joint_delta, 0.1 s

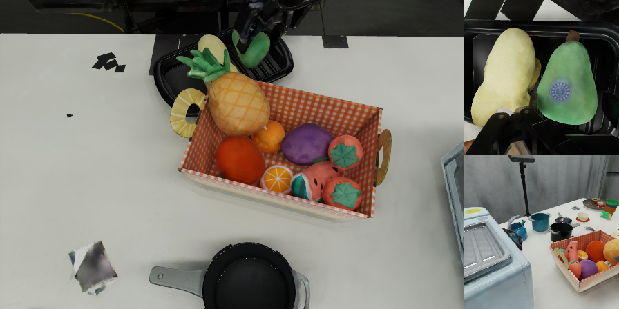R joints 13 18 16 -150 -57 148 52, 318 154 49, 6 -36 -93, -52 79 -34, 70. Camera 797 104 555, -45 0 -89, 1 100 0

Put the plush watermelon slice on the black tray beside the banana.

R488367544463649462439499
